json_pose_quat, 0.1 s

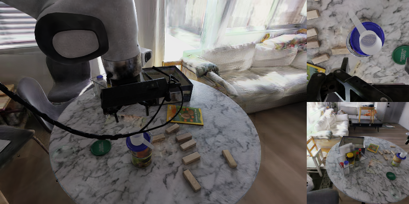R 497 -242 244, 13 3 -99, -76 65 -9, 89. Camera 224 -507 569, 67 46 -58, 58 -82 1
{"arm": {"position": [0.497, -0.242, 0.244], "rotation": [0.067, -0.420, 0.905, -0.016], "gripper": 0.089}}

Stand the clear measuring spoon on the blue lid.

{"arm": {"position": [0.497, -0.248, 0.243], "rotation": [0.055, -0.412, 0.909, -0.017]}}
